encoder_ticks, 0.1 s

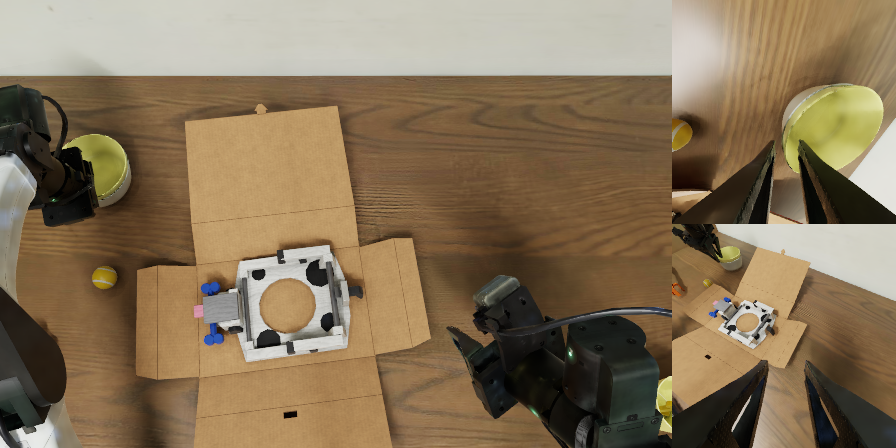R joints 10 51 46 -37 -19 -18, 267 -149 214, 62 44 -65, 58 -82 0, 38. L joints 15 133 114 -57 1 -89, 491 390 67, 23 7 -97, 94 26 24, 25. Camera 151 3 818, 37 0 -93, 1 -100 0
2164,2632,2571,1627,1829,1842,38,2218,3556,3350,1396,2055,1031,25

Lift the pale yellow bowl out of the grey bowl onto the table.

2164,2632,2572,1627,1829,1842,38,2217,3557,3355,1393,2056,1034,18
